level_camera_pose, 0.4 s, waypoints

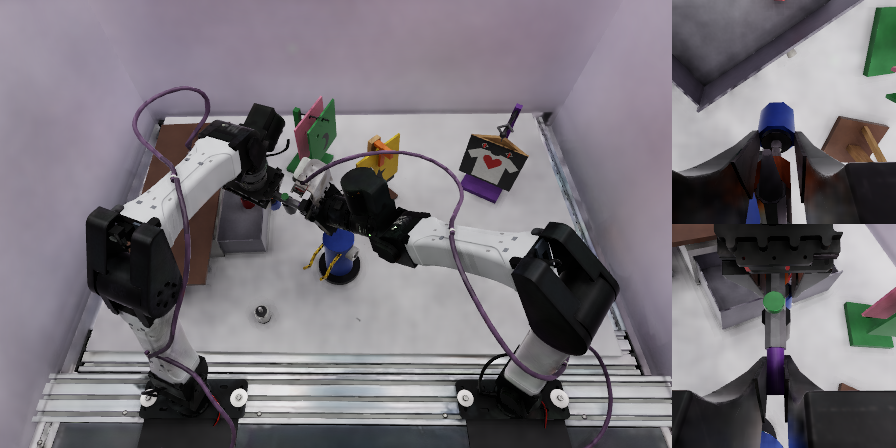R -80 655 464, -81 31 50, 44 -27 86, 13. L -164 686 518, -19 91 37, 43 -27 86, 30. Camera 827, -2 84 54, 100 3 0
R480664366419531550544473586013 L459672379481591537543473586030

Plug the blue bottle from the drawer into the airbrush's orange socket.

R480664366419531551544473586000 L459670379483591538544473586000
